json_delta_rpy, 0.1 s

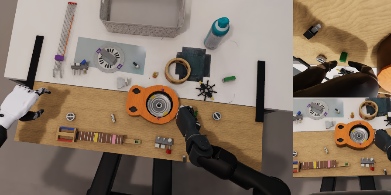R 450 -196 37, 36 -48 -80, 44 84 -30, 22, tips -16 96 167, -16 143 177, -33 104 137, -39 104 115, -53 104 115. L 406 333 175, 5 -52 -85, 91 -33 26, 60, tips 41 96 150, 42 176 145, 50 116 106, 63 116 91, 86 113 82. Camera 297 -33 1038, 20 3 -98, 14 -99 0

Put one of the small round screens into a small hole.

{"right": {"position": {"x": -0.1, "y": -0.6, "z": 1.1}, "grip": 0.45}}
